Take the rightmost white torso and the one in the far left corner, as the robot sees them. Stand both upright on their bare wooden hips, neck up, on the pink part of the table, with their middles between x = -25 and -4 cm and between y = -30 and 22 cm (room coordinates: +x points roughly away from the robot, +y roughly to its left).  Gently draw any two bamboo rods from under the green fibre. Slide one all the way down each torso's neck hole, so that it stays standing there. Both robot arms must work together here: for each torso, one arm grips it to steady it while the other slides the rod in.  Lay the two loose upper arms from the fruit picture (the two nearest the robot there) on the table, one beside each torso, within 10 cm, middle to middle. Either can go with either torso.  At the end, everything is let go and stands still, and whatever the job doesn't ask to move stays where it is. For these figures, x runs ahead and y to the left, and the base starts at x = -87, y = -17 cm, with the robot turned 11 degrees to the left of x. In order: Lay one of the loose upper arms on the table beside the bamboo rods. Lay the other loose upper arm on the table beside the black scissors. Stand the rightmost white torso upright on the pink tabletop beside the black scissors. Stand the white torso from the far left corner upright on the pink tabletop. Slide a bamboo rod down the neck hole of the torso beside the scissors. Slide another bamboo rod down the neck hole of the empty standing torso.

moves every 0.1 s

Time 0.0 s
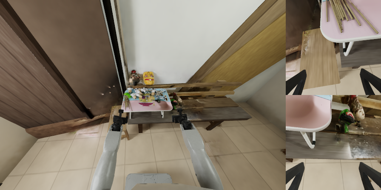C544 R588684362507561579599486502089e580654211 L445686361493562578599515497089e450654209 E500544

R494493493497499503500 L506491493497501497500 B500500501
R487486486494498505500 L507481488495501495500
R479475479492497508500 L515469481493502492500
R473472473490496510500 L519464475491502491500
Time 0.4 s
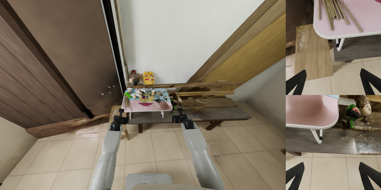C544 R582678356499569572600495506089e581654210 L451679355500569572600506493090e449654208 E500544

R474476466487494508500 L519466467490505493500
R483480482492496504500 L510472483493503496500
R483478475487492501500e653448525 L509468476488507498500e338447528
R484475469483489498500e664434539 L512462469483510500500e325431544
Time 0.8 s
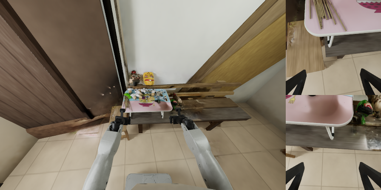C544 R573675351491572569599503510089e591652207 L455675349507572569600499492090e436652205 E500544

R481471463479486497500e667420553 L517455462479514502500e322415560
R480473460478485496500e660412559 L519456458477515503500e328406566
R478476452473482493500e657399569 L518458449473518506500e331392576
R483479446471481490500e652388577 L515459443469519509500e336380584
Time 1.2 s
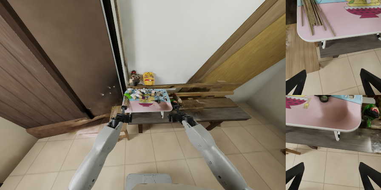C544 R567668351485573566599505516089e609646214 L460667349513573567599496486090e419647211 E500544

R490482446471482489500e640386576 L510464441469519511500e348375585
R496483444470482487500e629383577 L504466439468519513500e359371586
R504486443471484486500e616383574 L497469439469518515500e372370583
R511489445472485485500e602387568 L489473440470516516500e386372578
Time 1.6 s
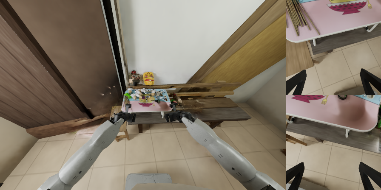C544 R558663348478579558596506528089e627635226 L470660346521578559596494474090e401636223 E500544

R518491449474488485500e588394560 L481476443472514516500e401378570
R523492455477490486500e573404551 L475479448474511516500e415387560
R525493460480492487500e561414543 L472481454477509515500e428397552
R525493466483494488500e549424537 L471481460480508514500e440406544
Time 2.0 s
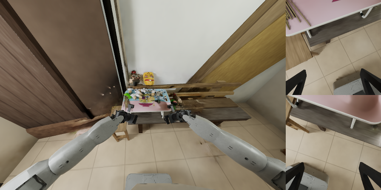C544 R555661340478588543592505538089e641619238 L474657337521587545593496464090e385620237 E500544

R523492473486495489500e539434531 L472481466482506513500e450416539
R520490479489496491500e531443527 L474480472485505511500e459424534
R516490486492497493500e524453522 L477481479488504509500e467434529
R513491492495498495500e516465515 L480483486492503507500e475447521
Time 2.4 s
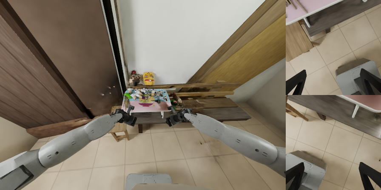C544 R558661334482593532591503542089e649606245 L471655330517593533591498459090e377606244 E500544

R510492498498499497500e510478509 L483484493495501505500e482460514
R507492503 L486485499498500504500e488473509
R503496501 L491486507
R501500498 L497490506
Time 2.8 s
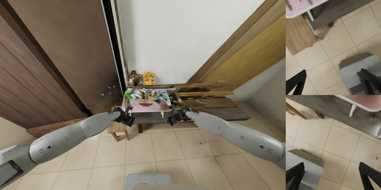C544 R560658335484593532591501542089e651601247 L467653328512595530591501459090e373598247 E500544

R500500497 L500493503
R500500497 L500494503
R500500498 L501494503
L501494503
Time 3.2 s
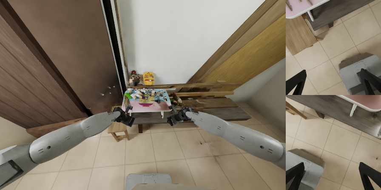C544 R560658334484593532591501542089e651601247 L467653328512595530591501459090e373598247 E500544

L500496502
L500497501
L500497501
L500497501
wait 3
B505500501
B510500501
B515499501
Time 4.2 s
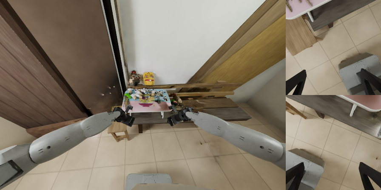C544 R561658337484593532590501543089e653601251 L468652330513595530591501460090e375598248 E500544

B518499501
B519499501
B519499501
B519499501
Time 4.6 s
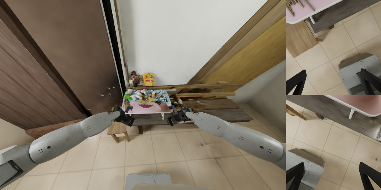C543 R563656339484593532590501543089e655599253 L470650334513595530591501459090e377595252 E500544

B519498501
B519498501
B520498502
B520498502
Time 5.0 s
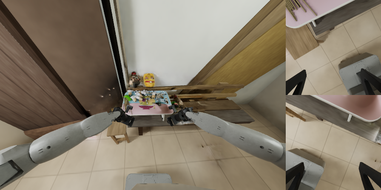C544 R560655335483593532590501544089e653598250 L468649328513595530592501460090e375595246 E500544

B520498501
B519498501
B519498501
B519498501
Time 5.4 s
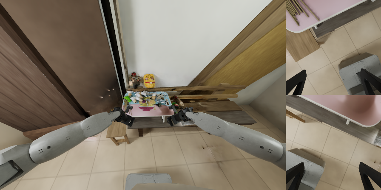C544 R559659341484593532591501542089e651602255 L467653336513595530591501459090e373599254 E500544

B519498501
B520498501
B520498502
B520498501
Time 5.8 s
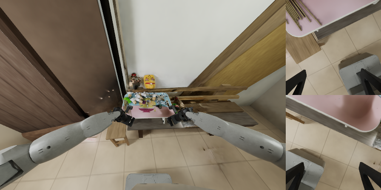C545 R561658337484593532590501543089e653601251 L469652331513595530591501459090e375597250 E500544

B519498501
B519498501
B519498501
B519498502
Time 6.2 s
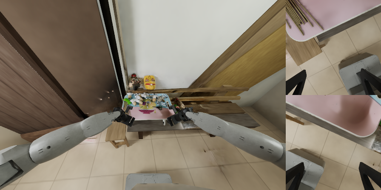C544 R562658336484593532591501542089e653601250 L469652331513595530591501459090e375597249 E500544

B520498502
B520498501
B520498501
B519498501
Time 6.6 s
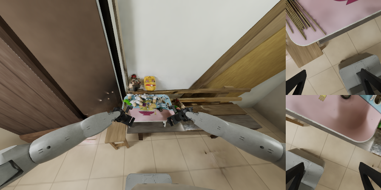C544 R561659337484593532590501543089e653602251 L468653330513595530591501459090e375598248 E500544

B519498501
B519498501
B519498501
B519498502
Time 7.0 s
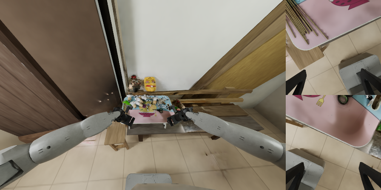C545 R560659336484593532591501542089e651602248 L468653331513595530591501458090e373598250 E500544

B519498502
B519498501
B520498501
B520498501
